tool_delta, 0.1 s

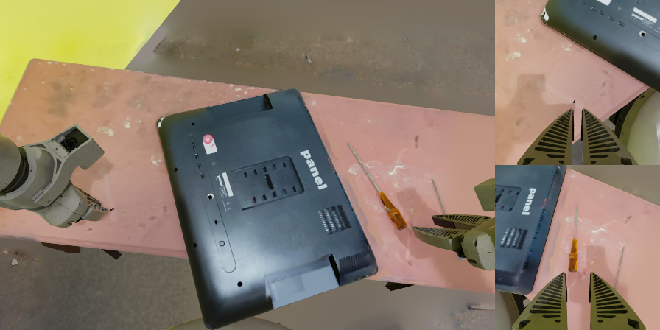R 392 637 186, -19 91 37, 90 1 44, 42. L -235 648 211, 12 98 13, 76 -1 -65, 14. Camera 713, 6 90 43, 100 -7 0

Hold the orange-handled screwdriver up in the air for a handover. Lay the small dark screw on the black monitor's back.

R503502499500501500502 L508495494501502500501
